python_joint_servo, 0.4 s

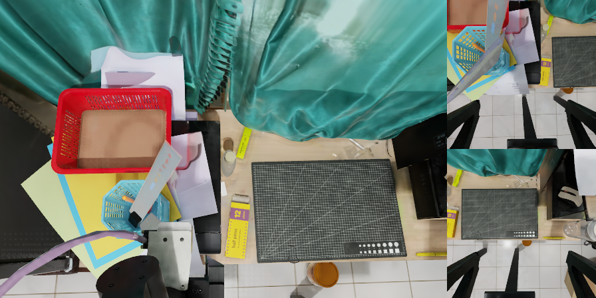R joints -12 75 91 -79 -5 -12, 277 -264 272, 47 -1 -88, 2 -100 2, 90. L joints 14 75 91 -80 7 12, 276 264 267, 45 -2 -89, -1 -100 2, 90. Camera 318 216 768, 26 -5 -96, -2 -100 5
right.servo_j([-0.210, 1.304, 1.586, -1.373, -0.088, -0.212])
right.gripper.move(0.090)
left.servo_j([0.236, 1.315, 1.587, -1.389, 0.123, 0.211])
left.gripper.move(0.090)

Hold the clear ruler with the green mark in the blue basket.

right.servo_j([-0.101, 1.204, 1.451, -1.262, -0.096, -0.131])
right.gripper.move(0.070)
left.servo_j([0.307, 1.264, 1.610, -1.469, 0.164, 0.283])
